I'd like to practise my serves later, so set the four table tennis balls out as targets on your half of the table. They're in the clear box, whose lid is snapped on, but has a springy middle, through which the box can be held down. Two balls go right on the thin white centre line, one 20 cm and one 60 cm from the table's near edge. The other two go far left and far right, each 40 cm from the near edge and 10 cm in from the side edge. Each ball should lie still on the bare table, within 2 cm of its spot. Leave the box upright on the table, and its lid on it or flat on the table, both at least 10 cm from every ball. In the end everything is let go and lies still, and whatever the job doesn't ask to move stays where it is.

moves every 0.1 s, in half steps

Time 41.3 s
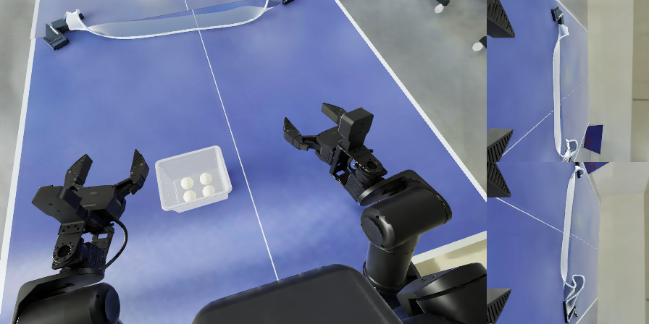C564 R541629351462530587592499540108e586655233 L426624319488523597599501512108e449658194

R483504492497496497492 L498506500496504493492
R469506485493492494492 L497514497491508486492
R448504478491486494480 L487518495488512479482
R436506473490484491483e493496558 L487522495488514473485e464494539
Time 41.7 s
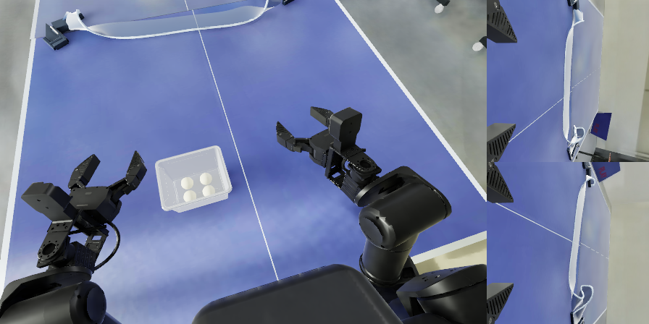C564 R534632347458537583589498546095e585655238 L428628318501530595599489503096e447658199

R433504472490484491477e487494563 L481520495486512472479e458490540
R436502475492484492484 L473524494484512474485
R436506475490486491480 L481520494486514472481
R442514474488488489486e543468588 L485520492486514472486
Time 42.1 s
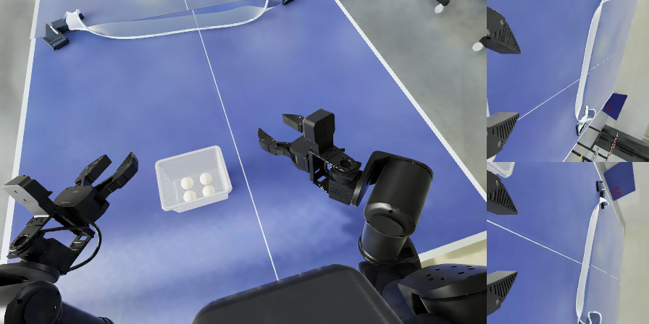C564 R521634341452545575583497555071e586652250 L427632317519538590595469493074e437655205

R439514471486486489482e528466591 L476528490482514471482
R430516467484484488488e505468585 L476530490482514471487e422466484
R426518466486484489485e489474573 L483530492482514471484
R429516471490484491489 L490530491482514471489
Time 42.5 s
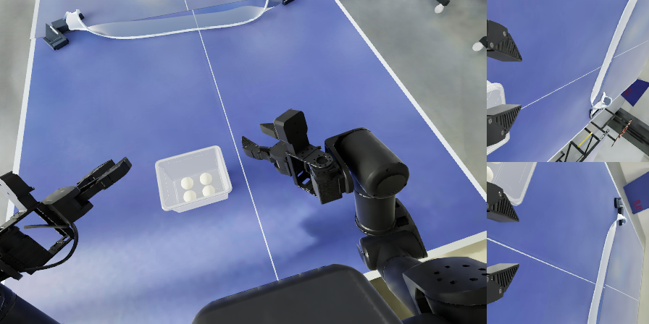C564 R508638335449555566578497563054e587647264 L425638314538543582585448488055e422649203

R433516470490486491487 L496528491484516472486e446466492
R433514470492488492491e501472549 L496528491484516474490e447464490
R431516470491488494489e505470548 L498528489482516473488
R437520471492488492493 L500526492482516471492
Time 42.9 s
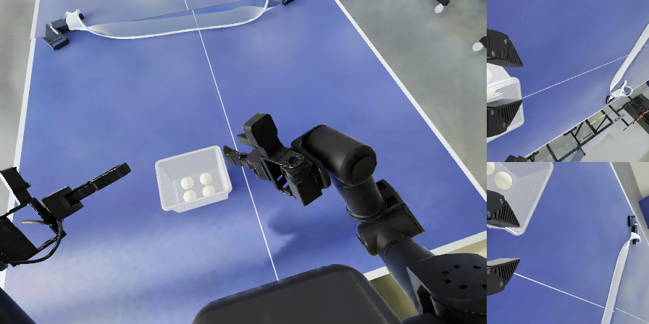C564 R495641329447562558572498569041e585643272 L425643312556542571571431485042e412642202

R435520471494488492492 L502524490484516472490e451458497
R433518468493488494494e481476539 L503524488484516472493e450452495
R434518466493490494494e487472540 L503530486482516471492
R439520471494490492500 L505528487482516471494
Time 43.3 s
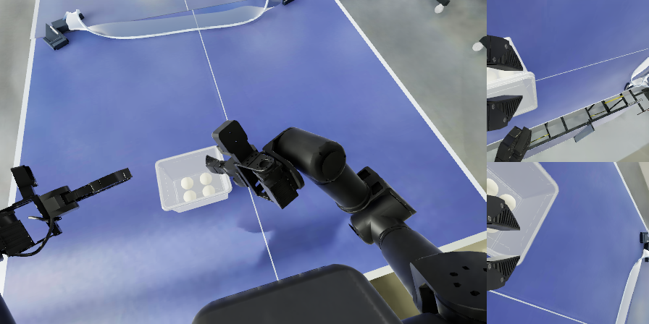C564 R482645323446567551567498574033e580639279 L427647309573535559552416486032e404634203

R435520469493490494500 L505524487482518473493e462452520
R437516471495492497500 L507522489484516474495e461448520
R461510481497496497500e495474530 L501520494489508487500
R467508484497496497500e504468534 L504520493489508487500
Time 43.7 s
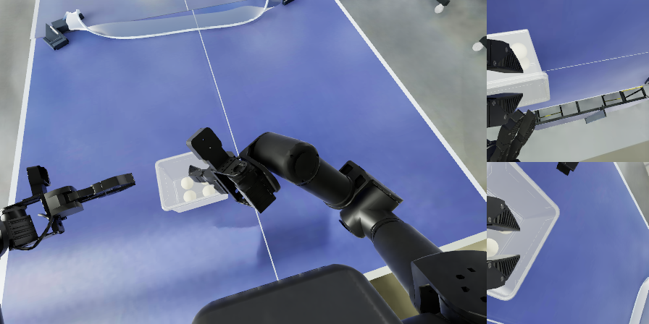C564 R472648318445570545564500577032e574636282 L428650307583528548537408490027e398626207

R470512487499494496500 L504510493491510484500
R465512482499494498500 L504512493491510486500e481468518
R473508485 L503508495492506490500e481468512
R485502492e503480521 L502516490489508487500
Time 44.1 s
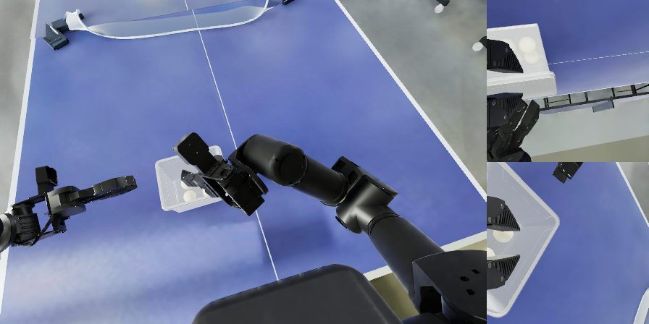C564 R466650315445571543562500578032e572634285 L429652306589521541526404493027e396621211

R495500497e514474526 L509516490490512483500
R503500503 L510514492490512483500
L507506497494506490500
L505508497494504492500e494482517
